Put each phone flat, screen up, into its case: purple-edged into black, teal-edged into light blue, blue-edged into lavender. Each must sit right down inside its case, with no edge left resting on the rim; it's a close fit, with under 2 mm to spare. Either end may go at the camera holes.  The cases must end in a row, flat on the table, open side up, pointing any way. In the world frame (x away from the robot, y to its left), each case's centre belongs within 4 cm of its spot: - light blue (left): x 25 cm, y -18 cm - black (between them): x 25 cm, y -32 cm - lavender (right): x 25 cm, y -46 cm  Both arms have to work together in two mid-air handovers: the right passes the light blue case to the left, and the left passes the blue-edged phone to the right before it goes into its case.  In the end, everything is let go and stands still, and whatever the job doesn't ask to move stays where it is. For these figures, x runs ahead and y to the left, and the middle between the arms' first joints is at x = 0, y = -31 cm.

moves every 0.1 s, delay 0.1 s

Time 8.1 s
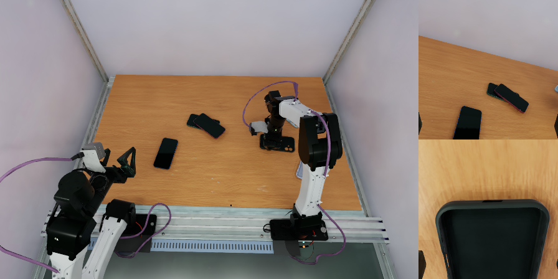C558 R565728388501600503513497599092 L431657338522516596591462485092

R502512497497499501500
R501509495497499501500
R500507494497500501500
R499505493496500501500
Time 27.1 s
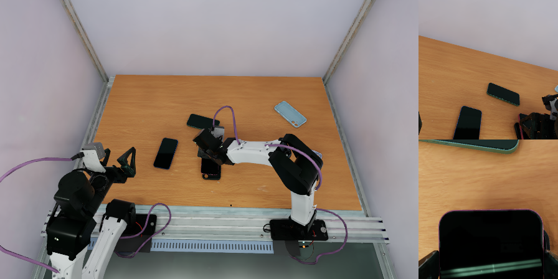C558 R498723374487579560598517498071 L431657338522516596591462485092

R500499503
R500499502
R500499502
R500499502
R500499502
R500499502
R500499502
R500499502
R500499502
hold
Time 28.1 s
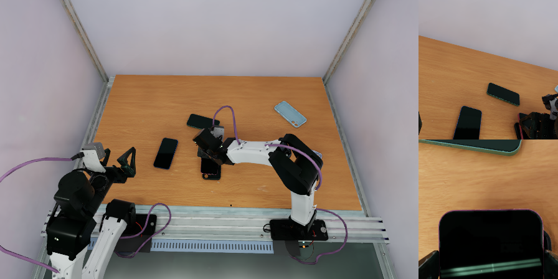C558 R498723374487579560598517499071 L431657338522516596591462485092

hold
hold
R504504500500501497490
R507508498499501495490
R508510494497501495490
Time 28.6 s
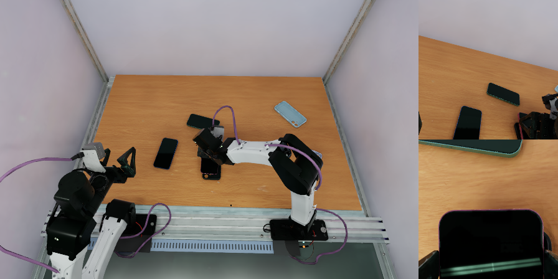C558 R498723374487579560599517499071 L431657338522516596591462485092

R508510490494500496490
R508510486492500496490
R508511483490500496490
R507511480488500497490
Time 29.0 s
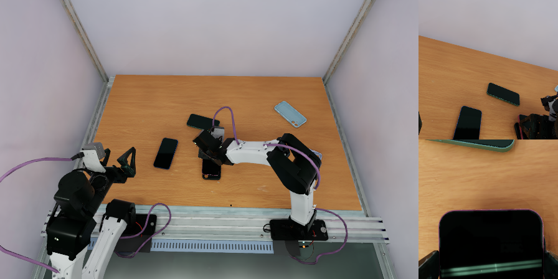C558 R500725373490580559599514498071 L431657338522516596591462485092

R506511479487500498490
R507510481489501497490
R508508484491501496490
R509507486493501495490
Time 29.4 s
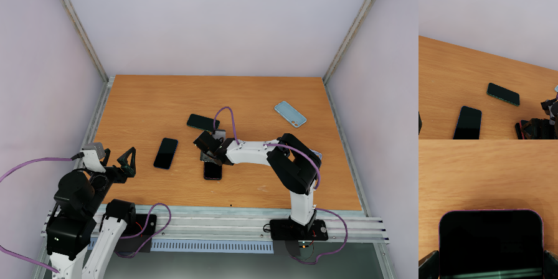C558 R502727370493584554599510497071 L431657338522516596591462485092

R510507488494501494490
R509506490495501495490
R509506490495501494490
R511506490496501493490
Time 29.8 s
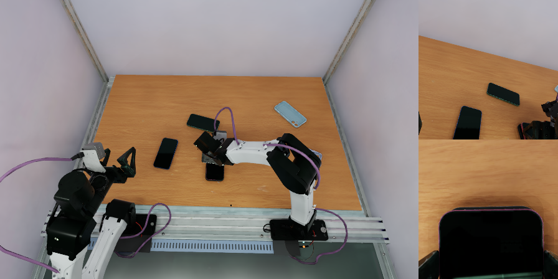C558 R504728369496586552600507496071 L431657338522516596591462485092

R512506490496502493490
R510505491496502492490
R508504492496502491490
R506503492497501490490
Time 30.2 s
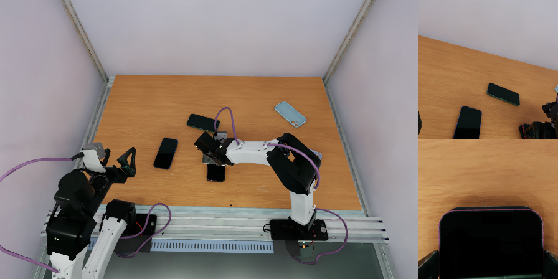C558 R505728368499586551600504496071 L431657338522516596591462485092

R505502492497501490490
R505501492498501492490
R505500492498501494490
R504500492498501495490
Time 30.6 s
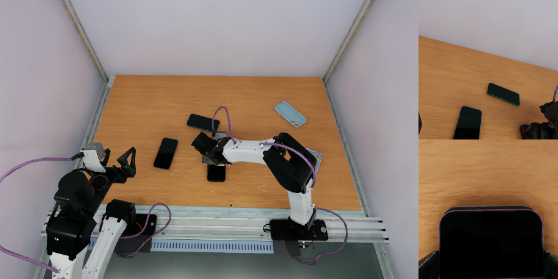C558 R505729368503587550600499496071 L431657338522516596591462485092

R504500493498501496490
R504500493498501496490
R503500493498501496490
R504500493498501496490
R503500493498501496490
R503500493498501496490
R503500493498501496490
R503500493498501496490
R503500493498501496490
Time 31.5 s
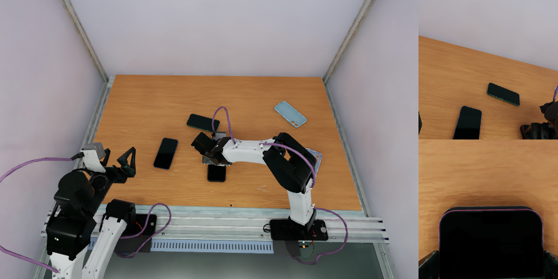C558 R506729368504587550600498495071 L431657338522516596591462485092

R503500494498500497490
R503500494498500498490
R502500494
R502500494
R503500494
R503500494
R502500494
R502500494
R502500494
R503500494
R501500497499500499522
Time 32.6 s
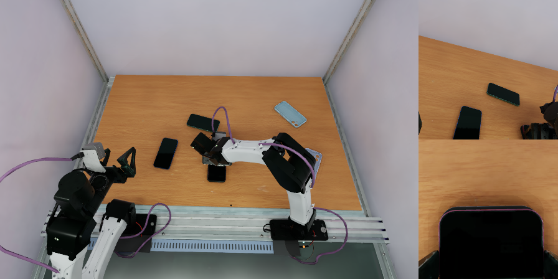C558 R506729368505587549600497495071 L431657338522516596591462485092

R500500500500500500522
R500500500500500500518
hold
R500489499
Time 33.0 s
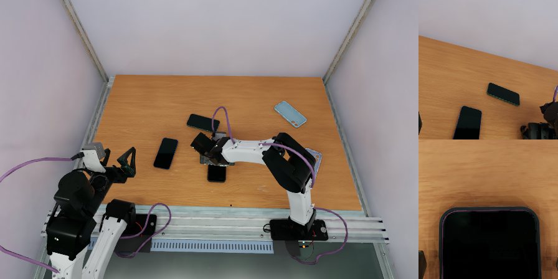C558 R506729368506587550600497494092 L431657338522516596591462485092

R501478498
R504456497498500499500
R507436496497499499500
R526439505493496499500
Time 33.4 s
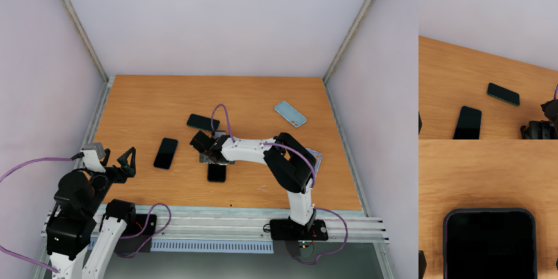C558 R506724368506587549600496494092 L431657338522516596591462485092

R548454513488492499500
R561480515484490498500
R560496514483488498500
R547503507484484501500
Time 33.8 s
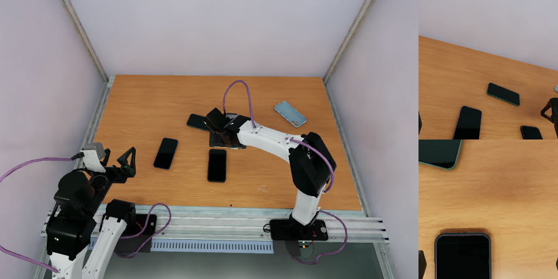C558 R518709376505589546600497494092 L431657338522516596591462485092

R539504503486481504500
R535500505489481507500
R533497508491482508500
R531495511494481510500
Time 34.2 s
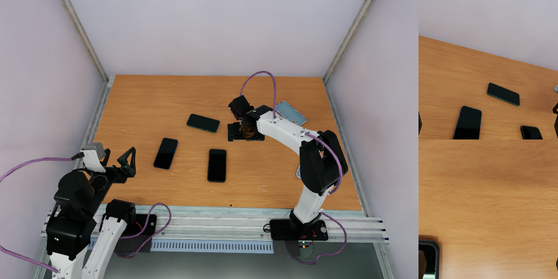C558 R534710381500594535600498504092 L431657338522516596591462485092

R529494512496481511500
R529493513499481512500
R528491515501481512500
R525490516504481513500
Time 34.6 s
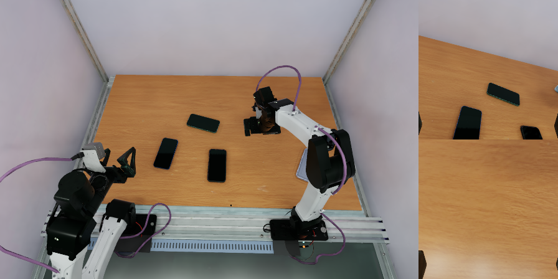C558 R549710387492595531599504513092 L431657338522516596591462485092

R523490517505480513500
R523489520508480513500
R524489523509480513500
R524490526511481513500
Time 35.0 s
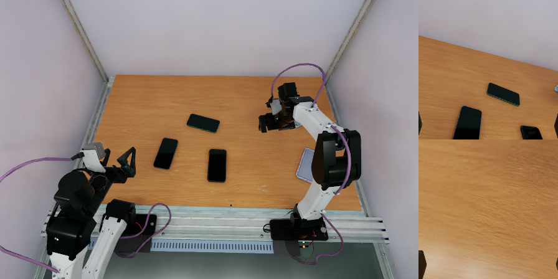C558 R562709391482593532597510524092 L431657338522516596591462485092

R524492528512481513500
R525491528515481512500
R526490529517481512500
R533486533522480510500
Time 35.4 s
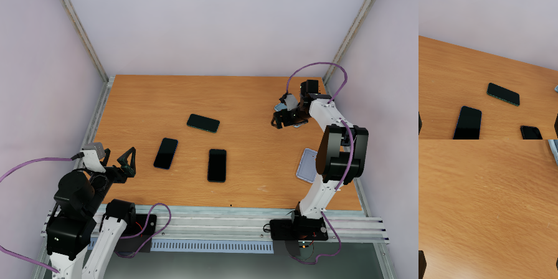C558 R576709398473589537593514535092 L431657338522516596591462485092

R539484538526480510500
R540483540529480508500
R538484539530480507500
R525491533527481505500
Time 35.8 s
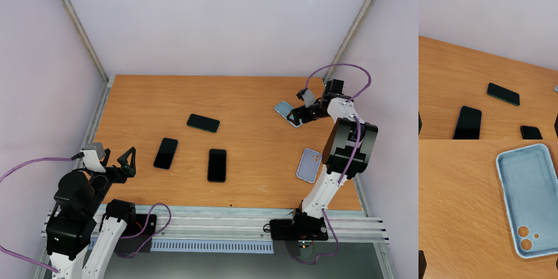C558 R593709408466580549588509546092 L431657338522516596591462485092

R516497527525483504500
R503503519519486505500
R496506514515489505500
R493507508511491505500
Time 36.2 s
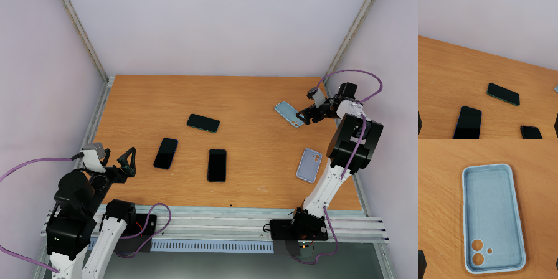C558 R603712415462572559583499555092 L431657338522516596591462485092

R491509503508493506500
R490505500506494506500
R490501500505494507500
R490498500504494507500
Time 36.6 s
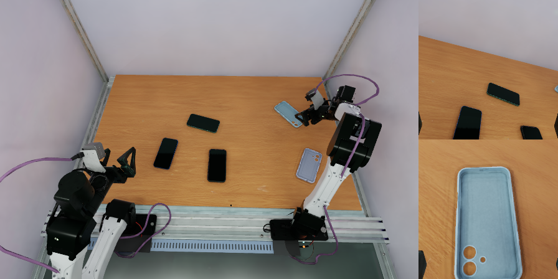C558 R603715417461569561582496557092 L431657338522516596591462485092

R490498499504494507500
R490497499503495506500
R491496499503495506500
R491496499503495506500
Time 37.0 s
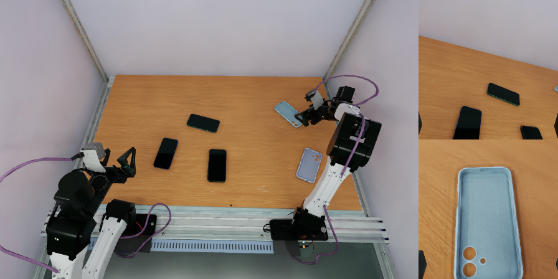C558 R603716417460569561582496558092 L431657338522516596591462485092

R492496499503495506500
R491496499503495506500
R491496499503495507500
R491496499503495507500
R491496499503496507500
R491496499503495507500
R490504499503496507500
R490513500504496507500
R489523500504496507500
R489528499503497507500
R490525500503497507500
R491515501504497507500
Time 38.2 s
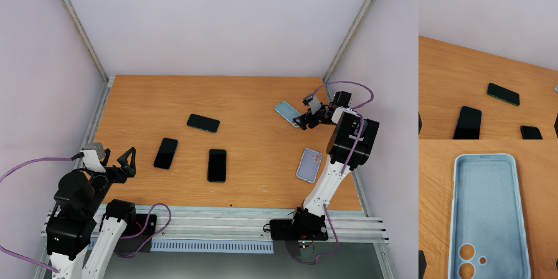C558 R602723417460569561582496558092 L431657338522516596591462485092

R492509502504497507500
R492507501504497507500
R492508499503497507500
R491509497502497508500
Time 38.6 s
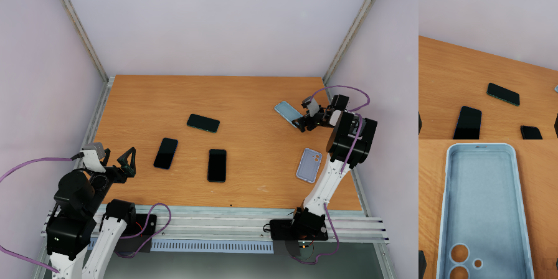C558 R603727418461568562582494557092 L431657338522516596591462485092

R491506497502497508500
R492506497502497508500
R493506497502497508500
R493506497501496508500
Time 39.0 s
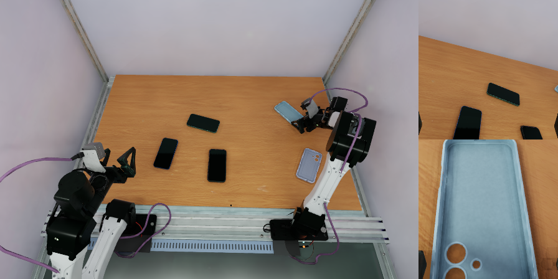C558 R603730418461568562582494557092 L431657338522516596591462485092

R491504496501496508500
R490501496502496508500
R491498497502496507500
R491498497502496507500
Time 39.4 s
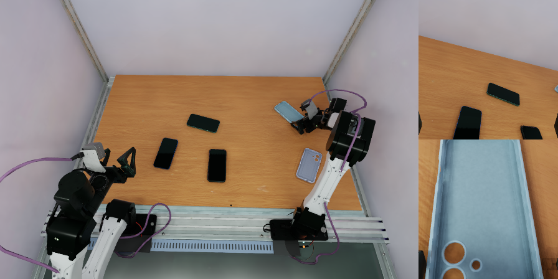C558 R603732418461568562582495557092 L431657338522516596591462485092

R491498497502496507500
R491498497502496507500
R491498497502496507500
R491498497502496507500
R491498497502496507500
R491498497502496507500
R493498497502497505500
R495498498501498504500
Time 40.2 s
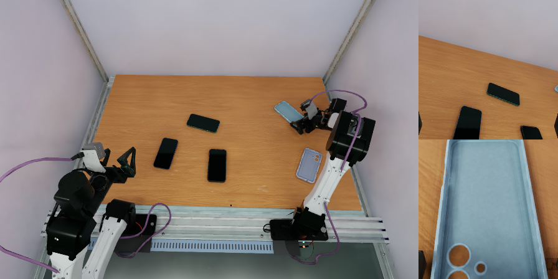C558 R602732418458566562581497559092 L431657338522516596591462485092

R496498498501498503500
R496498499501498503500
R497498499
R497499499
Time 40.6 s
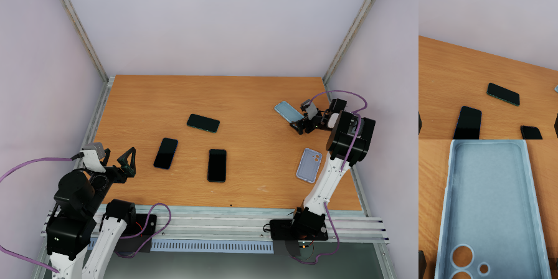C558 R601732418456565562580498559092 L431657338522516596591462485092

R497499499
R497498499
R497498499
R497498499
R497498499
R497498499
R498498499
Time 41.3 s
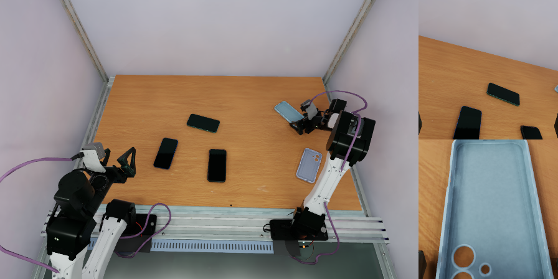C558 R601732418455565562580498560092 L431657338522516596591462485092

R499499499
hold
hold
hold
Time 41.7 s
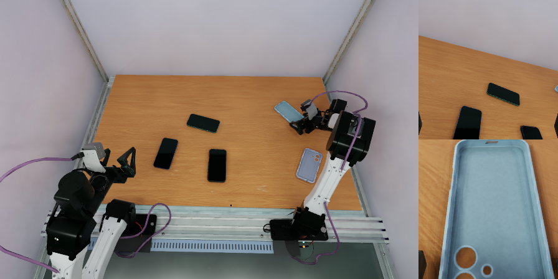C558 R601731418454564562580499560092 L431657338522516596591462485092

hold
R500500500500500500476
R500500500500500500476
R500500500500500500485
R500500500500500500493
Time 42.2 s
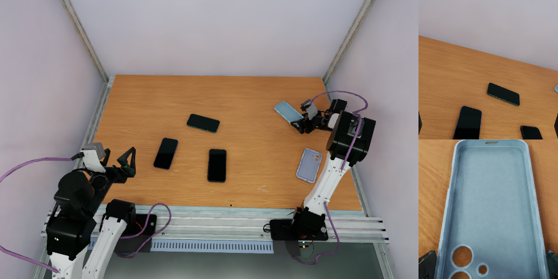C558 R601731418454564562580499560075 L431657338522516596591462485092

R500490500500500500493
R500479500500500500493
R497458497
R495437495
R482426483
R470421475503500498490
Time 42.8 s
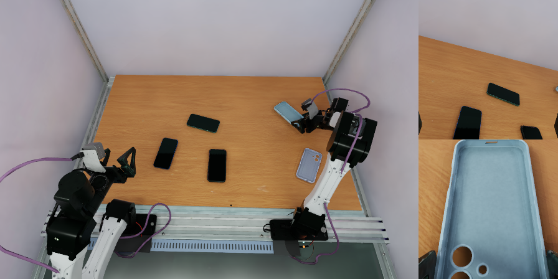C558 R600726415453565560580502560075 L431657338522516596591462485092

R456440461 L502499502497501498500
R443466450498500500504 L504498504493501496500
R439487447496501500500 L509494510486502493500
R444492451498503499500 L513490515480503490500
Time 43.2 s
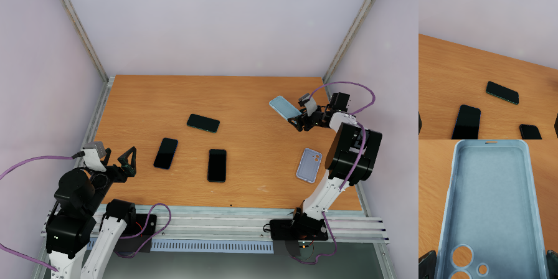C558 R586709403451563560578500563075 L431657339523518596591461486092

R449487455501504498490 L521489522474503487500
R451482459504505497490 L527492525470503485500
R451480461505505497504 L533497529468501485500
R451483460504506498500 L527500532466495487500
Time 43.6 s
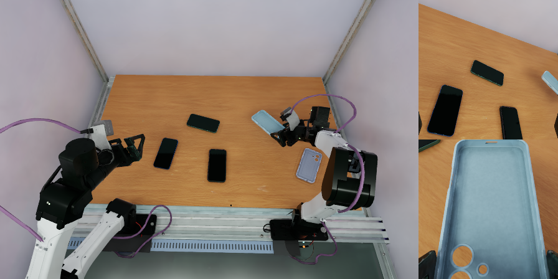C558 R566709385449565557576503565075 L440653346533540585586449490092

R452486460503507499490 L530507535466491490500
R454488460502508499490 L538511534465492491500
R454489461502509499504 L545518531466492493500
R455489461502510499500 L543522529467490496500
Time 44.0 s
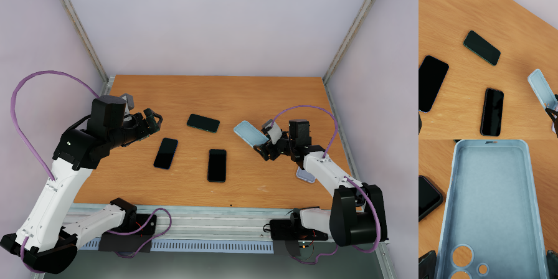C558 R546706369447565555573501568075 L453655359534565568582444513092

R456490461502511499490 L537524522471489498500
R458491461502513500490 L532522515476490499500
R460495468501515500504 L527521509479490500500
R460498474501516500500 L527522507481491501500
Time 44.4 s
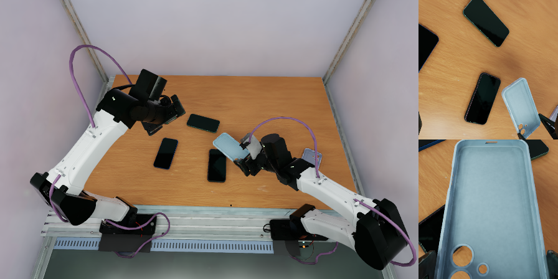C558 R526704353445565552569500572075 L467664369530582548580451534092

R469502495502517500490 L535531507479490504500
R473499513504517501490 L542540508476489506500
R476489530507516505504 L541542506477489507500
R474481536509513507500 L533542502479488508500
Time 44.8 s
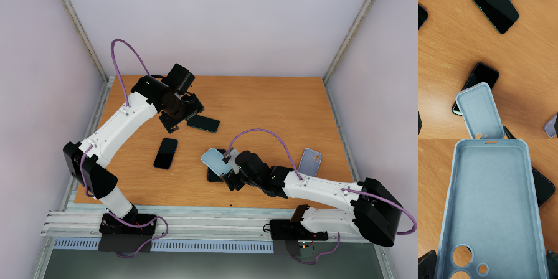C558 R515712344452572550572499570075 L481674374524591533579462548092

R475479533510509508500 L521536496483489508500
R478480530509507508490 L515530493485491508500
R484480526509507507490 L509528492487493507500
R486479524508507507504 L506528492488494508500
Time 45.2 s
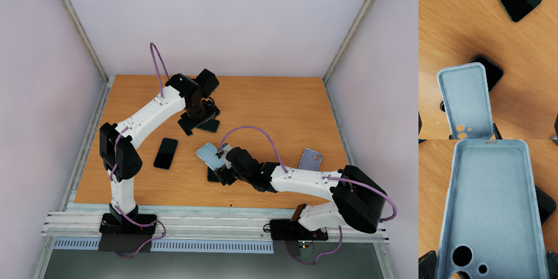C558 R510714350454571553574499567075 L490687376515597519577476559092

R489478521508506507500 L501527490490496508500
R492477519508506506500 L499524490491497507500
R494478517507506506490 L497515490493498505500
R494479515507505505490 L495508490495498504500
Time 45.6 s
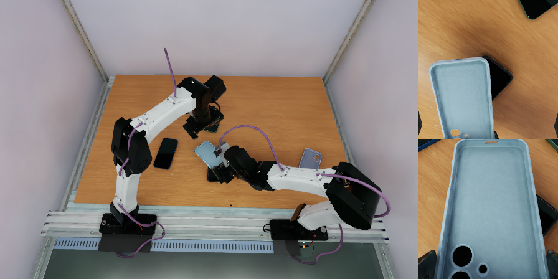C558 R508714352453570554575499566075 L492695376509599513576485563092

R495479515507505505504 L495505490496499504500
R495479514507505505500 L495504490496499503500
R495479514507505505500 L495504490496499503500
R495480514507505504490 L495504490496499503500
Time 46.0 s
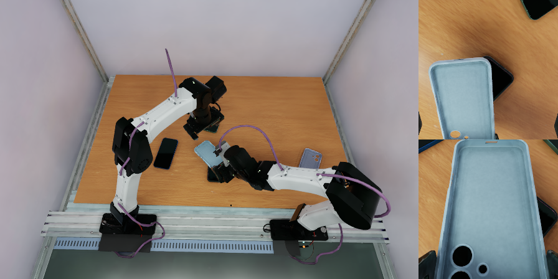C558 R508714352453569554575500566075 L492695376509599512576485563092

R495480513506505504490 L495504490496499503500
R495480513506505504504 L495504490496499504500
R495480513506505504500 L495504490496499504500
R496481513506505504500 L495504490496499503500
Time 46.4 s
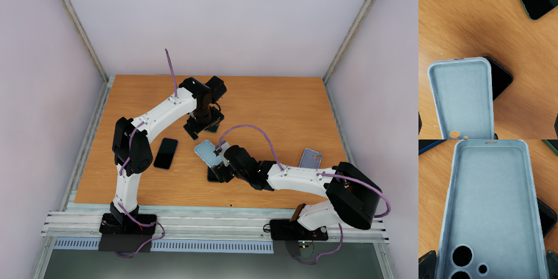C558 R508713352452569554575500566075 L493695376509599512576485564092

R496481513506505504490 L495504490496500503500
R497483512506505504490 L494504490496500504500
R498486511505505503504 L495503490496500503500
R498486510505505503500 L495503490496500503500
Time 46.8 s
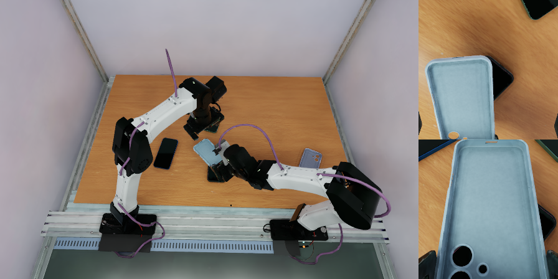C558 R507712353452568555575500566075 L493696375509599512576485564092

R498487510505505503500 L495503490496500503500
R498486510505505503490 L495503490496500503500
R498486510505505503490 L495503491496500503500
R498487510505505503504 L495503491496500503500
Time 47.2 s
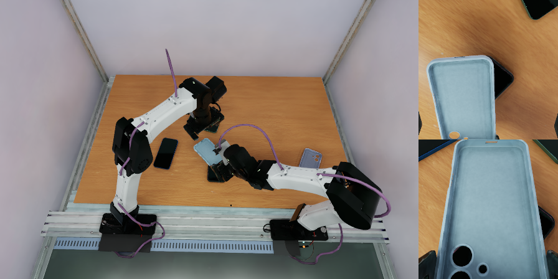C558 R507712353452568556576499565075 L492696375509599512576486564092

R498487510505504503500 L496503493497500503500
R498487510505504503500 L497502494498500502500
R498487510504504503490 L498502495
R498487509504504503490 L498502496
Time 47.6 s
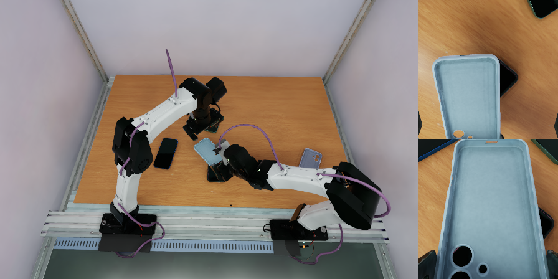C558 R507712353452568556576499565075 L492696374508599510576487564092

R498487509504504503504 L498502497
R498487509504504503500 L498501497
R498487509504504503500 L498501497
R498487509504504503490 L498501497
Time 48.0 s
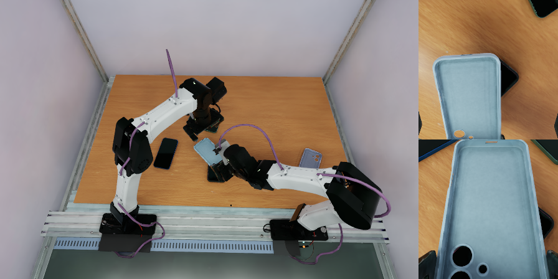C558 R507712353452568556576499565075 L492696374508599510576488564092

R498488508504504503490 L498501497
R499491506503503502504 L498501497
R499494504502502502500 L498501497
R499496502 L498501497
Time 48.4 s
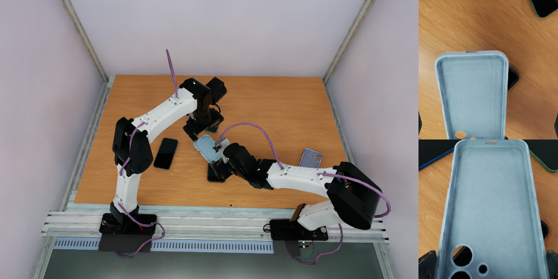C558 R507710355453566559577499563075 L492696374507599510576488564092

R499496501 L498501497
R500497501 L499501497
R500497501 L499501498
R500497501 L499501498
R500497501 L498500498
R500497501 L498501498
R500497501 L498501498
R500497501 L498500498
R500498501 L498500498
R500498500501500500490 L499500498
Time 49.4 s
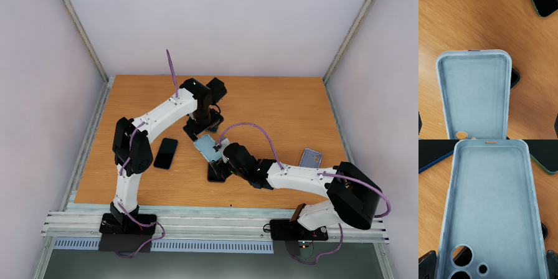C558 R507709355453565560578499563075 L492696374507599510576488564092

R500498500501500500504 L499500498
L499500498
L499500498
L498500498
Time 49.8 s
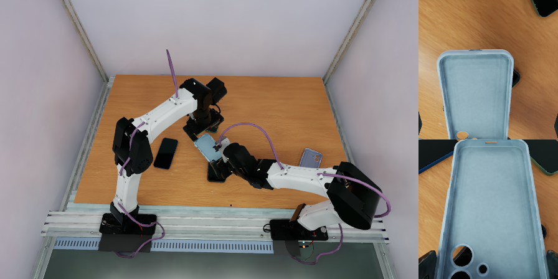C558 R507709356453565560578499562075 L492696374507599510576488564092

L499507496497500502500
L500514494495500504500
L500522493493500504500
L501527492493500505500
L500526493494500503500
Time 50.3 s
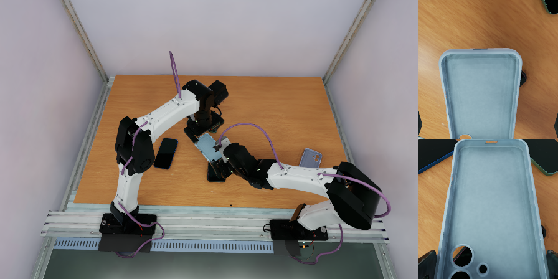C558 R507709356453565560578499562075 L492700372504600506576493564092

L501518496496500502500
L502514499
L504512502
L503513502
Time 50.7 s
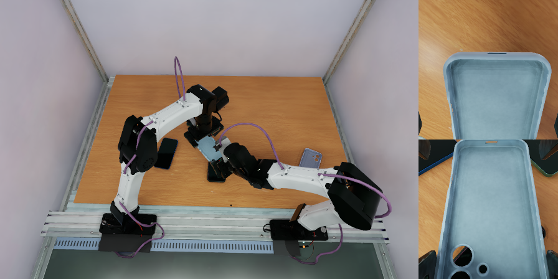C558 R507709356453564561578499562075 L491705370500600501577499564092

L503513502
L503510502
L504509502
L504509502
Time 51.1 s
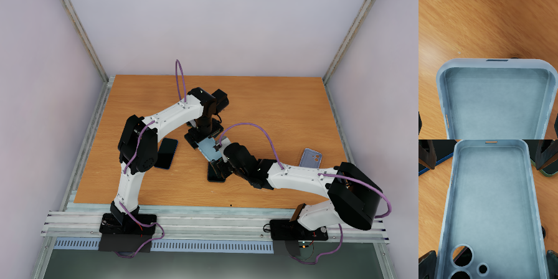C558 R507709356453564561578499562075 L491708370500600501577499564092

L503510502
L503508501
L503505502
L503504502
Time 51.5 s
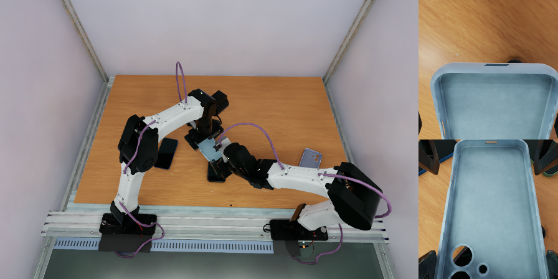C558 R507709356453564561578499562075 L491710370500600501577499564092

L503503501
L502503501
L502503501
L502503501
L502503501
L502503501
L502503501
L502503501
R500501500500500500490 L501502500
R500501500500500500504
